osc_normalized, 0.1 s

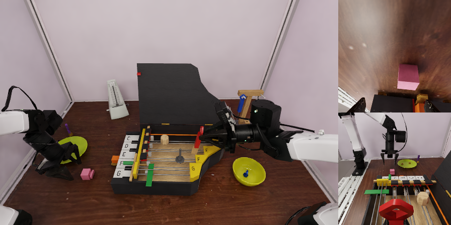R 229 -115 224, 6 99 -12, 100 -6 -1, 13. L 220 332 70, -6 -38 -92, 100 0 -6, 68. Camera -163 -8 630, 78 -1 -62, -2 -100 -1

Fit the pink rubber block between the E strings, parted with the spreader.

[0.000, 0.000, 0.000, 0.000, 0.000, 0.000, 1.00, 0.000, 0.000, 0.000, -0.001, 0.001, 0.009, -0.44]
